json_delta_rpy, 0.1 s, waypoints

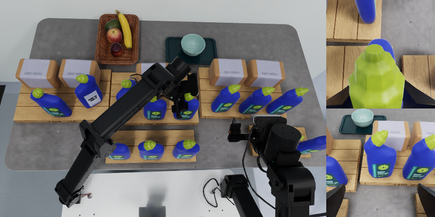R 198 -304 297, 79 -1 -61, -1 -100 0, 87. L 315 -129 179, 0 -50 -86, -100 0 0, 38. Camera -7 8 932, 37 -7 -93, -4 -100 6

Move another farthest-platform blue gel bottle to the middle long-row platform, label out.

{"right": {"position": {"x": -0.5, "y": 1.1, "z": -0.1}, "rotation": {"roll": 0.3, "pitch": 0.3, "yaw": 0.0}, "grip": 0.99}, "left": {"position": {"x": 2.4, "y": 0.6, "z": -16.3}, "rotation": {"roll": 0.0, "pitch": -1.2, "yaw": 0.1}, "grip": 0.00}}
